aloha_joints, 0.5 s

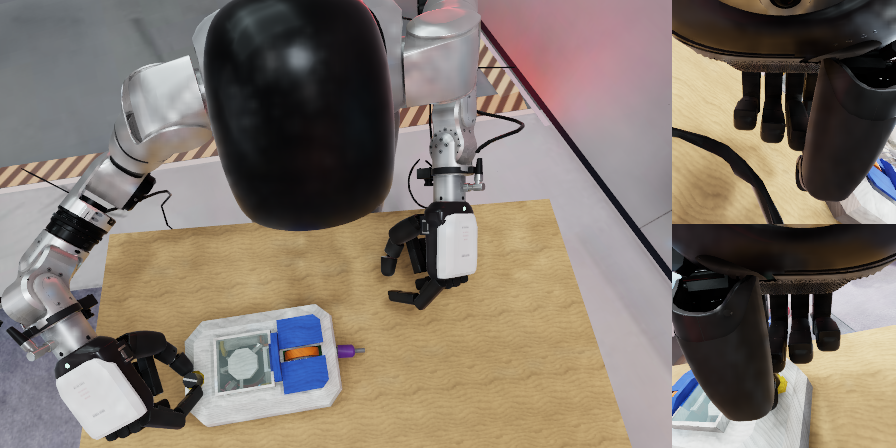R joints -33 -46 -45 17 -19 -47 49, 243 -211 260, -14 56 -82, 95 30 4, 18, tips 4 94 210, -9 160 199, -14 78 131, -32 80 122, -51 87 115. L joints 16 18 4 -32 30 -10 5, 131 107 253, 9 -86 -50, -100 -10 -1, 23, tips -58 -99 196, -70 -166 185, -50 -79 119, -66 -79 108, -83 -84 96. Camera 295 -6 895, -39 5 -92, 13 99 0
[0.273, 0.320, 0.063, -0.554, 0.529, -0.182, 0.084, 0.22, -0.058, -0.099, 0.196, -0.070, -0.166, 0.185, -0.050, -0.079, 0.119, -0.066, -0.079, 0.108, -0.083, -0.084, 0.096, -0.581, -0.797, -0.777, 0.302, -0.335, -0.828, 0.860, 0.17, 0.004, 0.094, 0.210, -0.009, 0.160, 0.199, -0.014, 0.078, 0.131, -0.032, 0.080, 0.122, -0.051, 0.087, 0.115]

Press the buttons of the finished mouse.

[0.062, 0.425, 0.055, -0.838, 0.585, 0.112, -0.220, 0.29, -0.058, -0.100, 0.196, -0.070, -0.166, 0.185, -0.050, -0.079, 0.119, -0.066, -0.079, 0.108, -0.083, -0.084, 0.096, -0.660, -0.809, -0.738, 0.325, -0.379, -0.780, 0.844, 0.00, 0.004, 0.094, 0.210, -0.009, 0.160, 0.199, -0.014, 0.078, 0.131, -0.032, 0.080, 0.122, -0.051, 0.087, 0.115]
